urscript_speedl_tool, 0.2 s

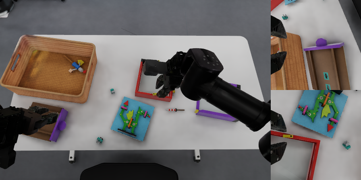R 114 782 325, -26 96 0, -2 -1 100, 25. L -299 711 207, 17 87 46, -93 0 36, 31. Camera 872, 2 92 39, 100 -2 0

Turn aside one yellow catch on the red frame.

speedl(in_tool([0.005, -0.001, 0.025, -0.01, 0.04, 0.12]), a=5) # right
rq_move(187) # right
speedl(in_tool([0.000, 0.000, 0.000, 0.00, 0.00, 0.00]), a=5) # left
rq_move(172) # left
